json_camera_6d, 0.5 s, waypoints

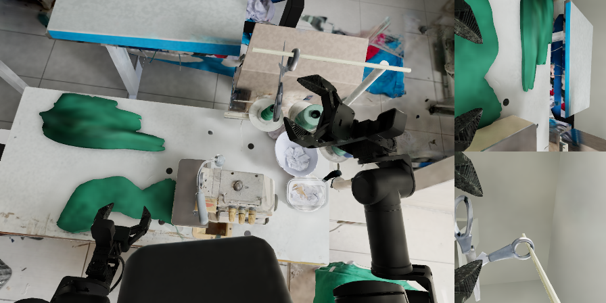R 115 -119 609, -86 -43 -27, 35 -89 29, 95. L -306 158 936, 5 -61 79, 99 11 3, 95. Camera 1080, 8 -29 -95
{"right": {"position": [0.115, -0.119, 0.609], "rotation": [0.365, -0.157, -0.918, 0.353, -0.889, 0.293], "gripper": 0.095}, "left": {"position": [-0.306, 0.158, 0.936], "rotation": [0.101, -0.786, -0.611, 0.994, 0.108, 0.026], "gripper": 0.095}}

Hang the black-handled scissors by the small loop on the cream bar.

{"right": {"position": [0.146, -0.100, 0.606], "rotation": [0.364, -0.161, -0.917, 0.353, -0.887, 0.296], "gripper": 0.095}, "left": {"position": [-0.306, 0.158, 0.936], "rotation": [0.101, -0.786, -0.611, 0.994, 0.108, 0.026], "gripper": 0.095}}
